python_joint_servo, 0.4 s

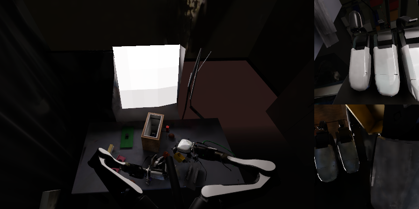R joints -37 -31 35 -44 24 -19, 290 -96 163, -28 40 -88, -69 -71 -10, 63, tips 15 114 75, 16 26 82, 19 75 9, 38 72 0, 53 70 -9. L joints 60 -70 48 59 -66 139, 251 -18 170, 58 -70 -42, -63 -71 31, 82, tips 24 -128 71, 25 -21 76, 21 -77 4, 37 -74 -6, 52 -73 -17. Camera -126 69 1165, 67 -1 -74, 0 -100 1
right.servo_j([-0.649, -0.545, 0.605, -0.766, 0.416, -0.324])
right.gripper.move(0.063)
right.move_thumb(0.015, 0.114, 0.075)
right.move_index(0.016, 0.026, 0.082)
right.move_middle(0.019, 0.075, 0.009)
right.move_ring(0.038, 0.072, 0.000)
right.move_little(0.053, 0.070, -0.009)
left.servo_j([1.048, -1.215, 0.845, 1.030, -1.157, 2.423])
left.gripper.move(0.082)
left.move_thumb(0.024, -0.128, 0.071)
left.move_index(0.025, -0.021, 0.076)
left.move_middle(0.021, -0.077, 0.004)
left.move_ring(0.037, -0.074, -0.006)
left.move_little(0.052, -0.073, -0.017)

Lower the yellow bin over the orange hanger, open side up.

right.servo_j([-0.455, -0.781, 0.452, -1.210, -0.140, -0.426])
right.gripper.move(0.019)
left.servo_j([1.376, -0.818, 0.524, 0.506, -1.414, 2.519])
left.gripper.move(0.066)
left.move_thumb(0.025, -0.122, 0.071)
left.move_index(0.026, -0.026, 0.075)
